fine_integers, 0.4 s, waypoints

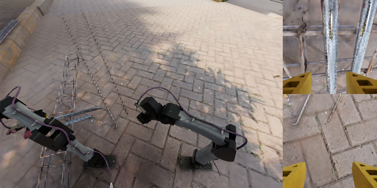R 224 37 246, 47 44 -76, 75 -66 8, 51. L 160 618 218, 13 5 -99, 93 35 14, 36. Camera -114 43 853, 63 0 -78, 1 -100 0
22377,3716,24580,-25028,-11768,-9603,5105,15963,61764,21833,17396,25159,1782,3648

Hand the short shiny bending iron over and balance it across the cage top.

22377,3715,24577,-25028,-11769,-9603,5154,16279,62076,21958,17363,25004,2099,3689
